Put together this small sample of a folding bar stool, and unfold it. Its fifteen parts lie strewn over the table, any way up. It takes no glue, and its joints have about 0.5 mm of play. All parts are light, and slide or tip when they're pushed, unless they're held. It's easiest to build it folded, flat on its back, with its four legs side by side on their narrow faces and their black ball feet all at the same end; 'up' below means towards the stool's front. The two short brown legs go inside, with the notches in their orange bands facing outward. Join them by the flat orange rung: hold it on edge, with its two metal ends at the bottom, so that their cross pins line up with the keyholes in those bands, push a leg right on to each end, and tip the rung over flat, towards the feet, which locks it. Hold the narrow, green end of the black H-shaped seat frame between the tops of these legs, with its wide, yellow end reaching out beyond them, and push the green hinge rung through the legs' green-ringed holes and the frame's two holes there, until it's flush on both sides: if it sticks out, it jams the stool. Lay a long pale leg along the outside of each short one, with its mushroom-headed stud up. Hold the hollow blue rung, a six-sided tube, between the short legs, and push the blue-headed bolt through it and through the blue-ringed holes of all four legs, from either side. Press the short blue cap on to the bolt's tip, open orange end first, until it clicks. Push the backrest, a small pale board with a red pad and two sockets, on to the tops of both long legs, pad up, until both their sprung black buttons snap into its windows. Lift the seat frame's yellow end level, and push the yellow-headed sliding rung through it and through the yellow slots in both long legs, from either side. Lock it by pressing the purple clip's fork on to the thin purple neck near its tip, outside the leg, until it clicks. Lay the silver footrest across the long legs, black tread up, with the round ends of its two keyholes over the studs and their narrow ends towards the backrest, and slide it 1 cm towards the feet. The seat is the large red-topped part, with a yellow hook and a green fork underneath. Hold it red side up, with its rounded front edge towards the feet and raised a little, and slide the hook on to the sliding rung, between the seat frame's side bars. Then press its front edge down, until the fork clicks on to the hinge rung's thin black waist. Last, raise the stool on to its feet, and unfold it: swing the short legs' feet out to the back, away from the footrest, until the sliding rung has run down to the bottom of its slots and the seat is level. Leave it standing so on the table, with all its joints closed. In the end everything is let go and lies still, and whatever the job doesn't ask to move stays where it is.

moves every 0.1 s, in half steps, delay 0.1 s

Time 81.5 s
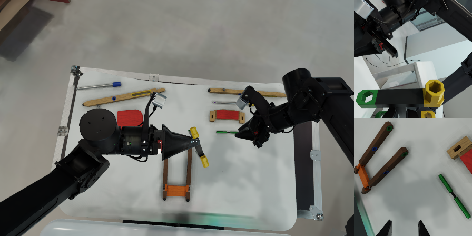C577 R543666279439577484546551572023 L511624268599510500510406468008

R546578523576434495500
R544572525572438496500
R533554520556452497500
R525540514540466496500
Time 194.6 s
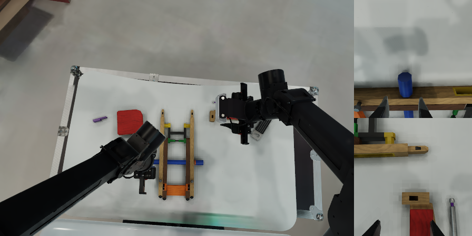C577 R536680296444583506506497600045 L482682261516599500503500600027

R543518507491502485500
R534516498493502486500
R529516490493502486500
R529516490493504486500
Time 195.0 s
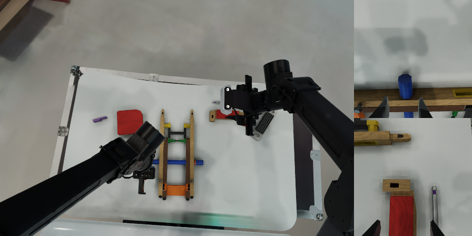C577 R539680300445584505505498600045 L481683261515599500503500600027

R530516492493504486500
R530516492493504488500
R522512493495502490500
R512506495498500494500
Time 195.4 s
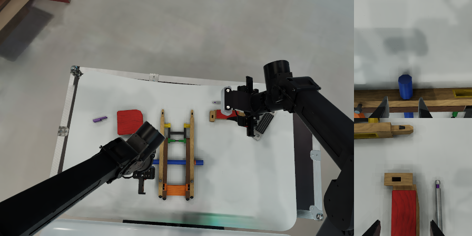C577 R540682299449586503506500600045 L481683261515599500503500600027

R508504498
R504502500
hold
hold
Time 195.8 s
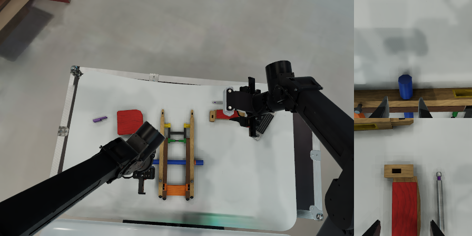C577 R542682299450587503506500600045 L481683261515599500503500600027

hold
R498506500
R494514498
R490522501
R490524501
R490522501
R492518502
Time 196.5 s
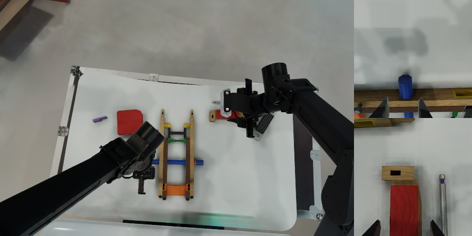C577 R541686299450587503505500600045 L481683261515599500503500600027

R492516502
R494516500
R494516500
R494514500
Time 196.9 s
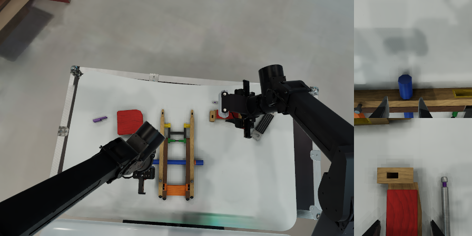C577 R540689299450587503505500600045 L481683261515599500503500600027

R494508500
R496504500
hold
hold
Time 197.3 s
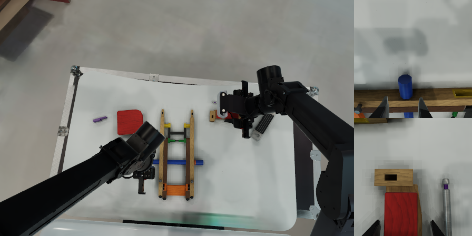C577 R540690299450587503506500600045 L481683261515599500503500600027

R500502498500502500460
R500500498500502500460
R500500500500502500468
R500500500500500500469
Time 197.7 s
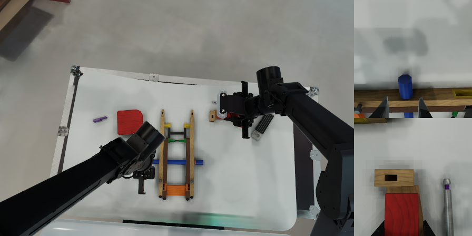C577 R539690299450587503506500600032 L481683261515599500503500600027

R500498500500500500469
hold
R500488500 L502500500506512500500
R500480500 L506500502512524499500
R500468500 L512500501522552501500
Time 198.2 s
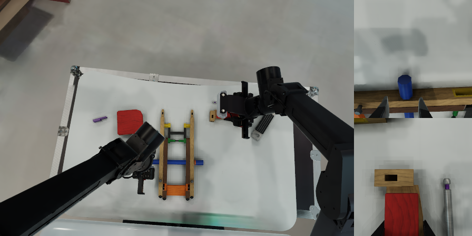C577 R540690299451587503507500600032 L481683261515599501507498600027

R496458502 L516498501530572500500
R475466512 L518498503536588500500
R453476517 L520500505540596500500
R412484528500496502490 L522500507542600499500
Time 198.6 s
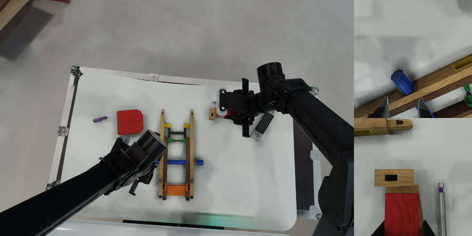C577 R537685300451587503506500600032 L484683261519598510548481586027

R386490535 L524498505542600499500
R368492538498496500490 L524496506544600499500
R368488540 L524496506544600499500
R388490535498500500490 L526496506544600499500
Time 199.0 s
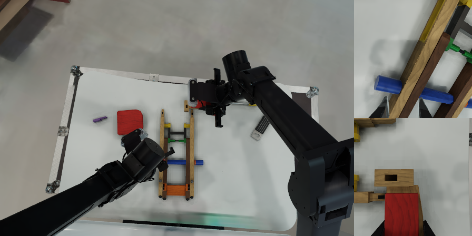C577 R515683307450587502502499600032 L486683261529594520587466536027

R410494528 L528496504542600497500
R451504517 L528494504542600497500
R479514509 L528496502544602497500
R496528504498500500490 L528496500544602497500
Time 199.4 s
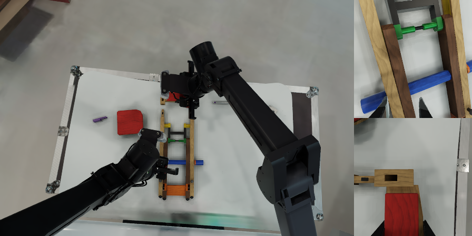C577 R500683311451587502502499600032 L490683261542589520589464472027

R500536504 L526498498542602497500
R500532506 L526498498542602497500
R500522506 L526498498542602497500
R498508508 L526498498542598497500
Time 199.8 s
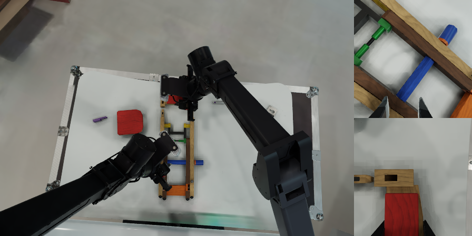C577 R499689311451587500502501600032 L493683261552584512554478419027

R498502506 L524498495538594498500
R498498506 L518498493528574498500
R500498506 L514500493520554497500
R500498506 L508500494510530497500
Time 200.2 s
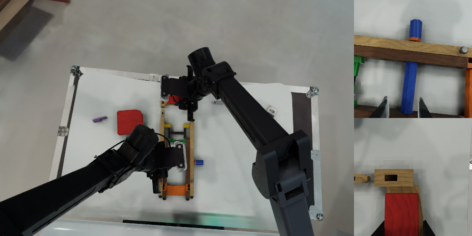C577 R499690311451587501502501600032 L496683261556583502507497400027

R500496506 L508500494502514496500
R498498504 L508498496500506496500
L508498496
L506498498
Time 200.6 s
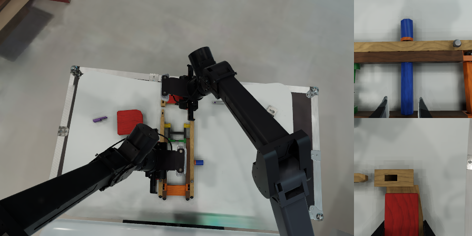C577 R500690312451587501502500600032 L496683261556583499498501400027

L506498498
L506498498
L504498500
hold
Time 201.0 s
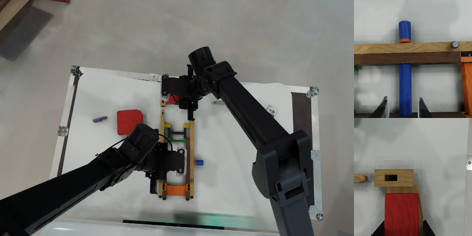C577 R500690312451587501502500600032 L497683260557582498497500400027

hold
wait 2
R500498498 L502506500
R500498496 L504510500
R500498494 L508518500498500500495
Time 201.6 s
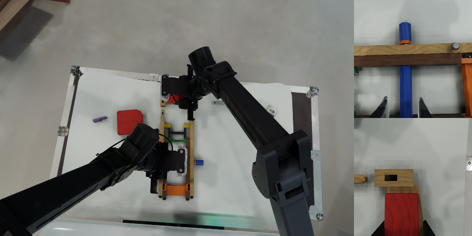C577 R499690312450587501502500600032 L497683261557582498497500400027

R500496492 L512522499498498500495
R499496490 L510518497
R499496490 L508514500
R500496492 L506514502
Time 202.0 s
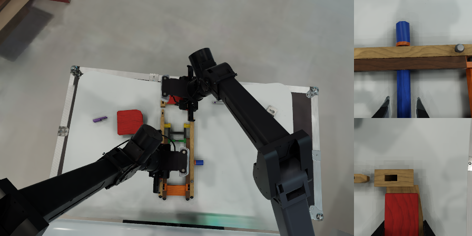C577 R499690311450587502502499600032 L499687260558582498497500400023

R500496492 L504516500
R500496492 L506514500
R500496494 L506512502
R500498494 L504512502
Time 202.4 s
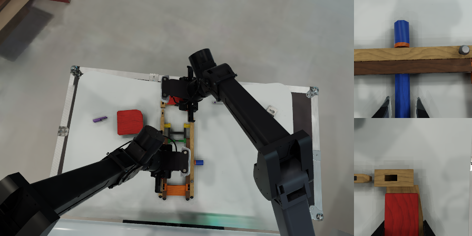C577 R499690311450587501502499600032 L500689260558582497497499400023

R500498496 L502508502
L500504502
hold
hold
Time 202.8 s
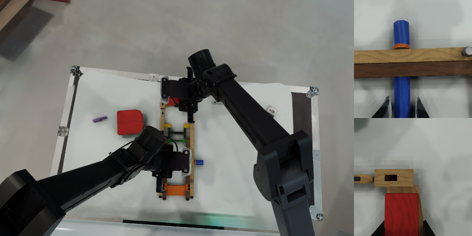C577 R499690310450587501502500600032 L501690260558581497497499400023

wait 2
R500498500
R500498498
R500500496
R500502494
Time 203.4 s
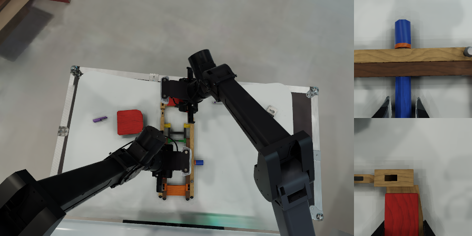C577 R499690309450587500502500600032 L500690261557582498497499400023

R500500494
R500500494
hold
R498500498
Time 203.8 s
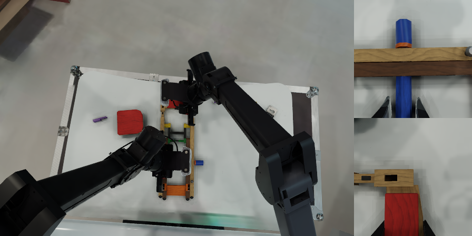C577 R499690308450587500502500600032 L500691261557582498498499400023

hold
hold
hold
hold
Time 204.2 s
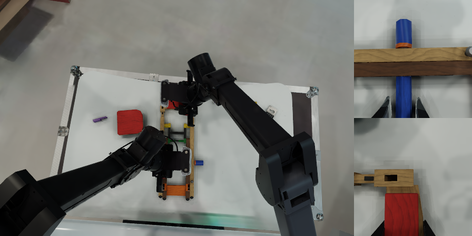C577 R499690307450587500502500600032 L500691261557582498498499400023

R500500500
R500500498
R500500492
R499500486
R499500488
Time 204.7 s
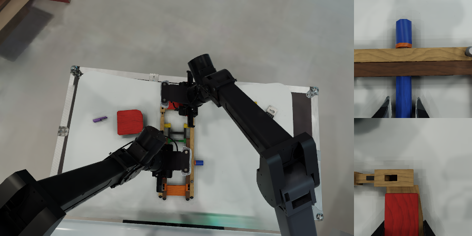C577 R499690306450587501502500600032 L500691261557582498498499400023

R499500488 L500500500500500500494
R499502484 L500500500502500500494
R497502486
R497502482 L500500506502500500491
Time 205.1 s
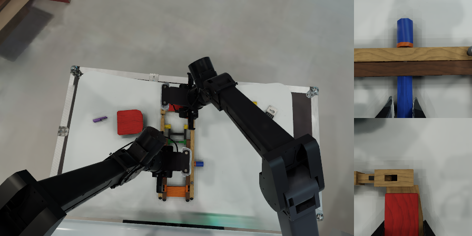C577 R500690305451587503502498600032 L500691260557582498497499400018

R497502478494500500490 L501498510502500500491
R497502478494498500490 L501498512502500500495
R494504472490498501490 L501498512504498500488
R492504468490496501490 L501498514504498500488
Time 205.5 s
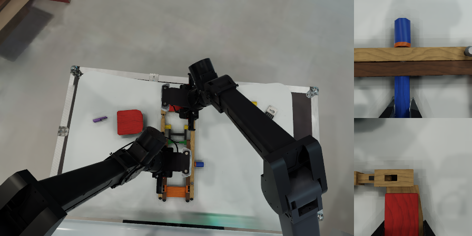C577 R500689305451587504503497600032 L501691259557582496496498400013

R492504464488496501490 L499498516504498500489
R492504460488494503490 L499498518
R492504460488496503490 L499500518
R490506461486498503490 L499500518506498502490
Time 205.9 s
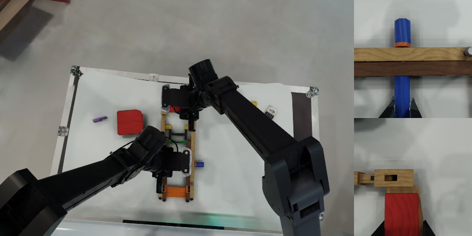C577 R500689305452587506503496600032 L501691259558581495496496400012

R488506461486498503490 L499498520508498502490
R488504461486496503490 L499498520508498502490
R488506461486494503490 L499500520508498502490
R488506461486492503490 L499500520508498502490
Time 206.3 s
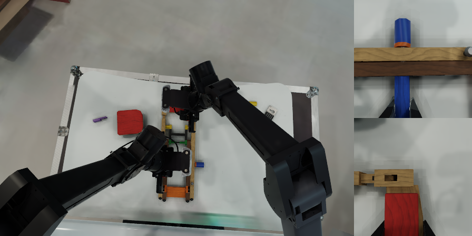C577 R501689304452587507505495600032 L501691259558581494496496400012

R486506461486492503490 L499498520508498502490
R486506461486494503490 L499498520508498502490
R486506461486494503490 L499498520508496502490
R488504467486494505490 L499498520508496500490
R500500500500500500490 L500500500500500500490
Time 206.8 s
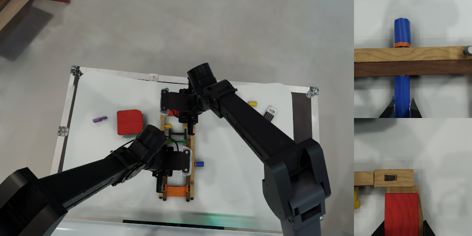C577 R500690302452588504504498600032 L501691260557582494496496400012

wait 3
R500500500 L500500498
R500500502 L502500496
R500500502500500500514 L502500496500502500519
R500500502500500500513 L500500498500500500519
R500500502500500502511 L500500496498500500515
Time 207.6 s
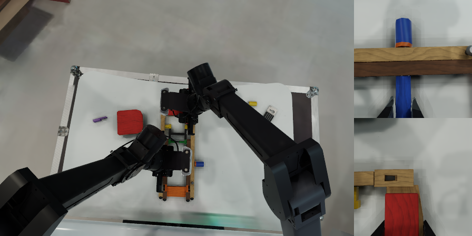C577 R500690301452588503503499600037 L501691261557582496496498400022

R503500512 L501500486494504498500
R505500512 L501500484494504498500
R505500512 L501500484494504498500
R505500512 L501500484494504498500
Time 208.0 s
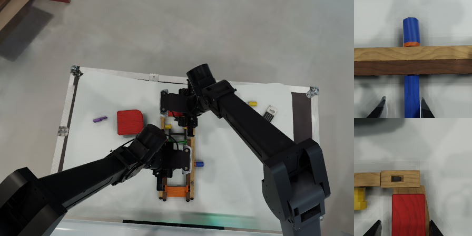C577 R499690300452587501503500600043 L501691262557582498497499400030

R513488511 L495492486494502498500
R518476507 L487484491
R524464505 L482472497
R524462503 L478466499
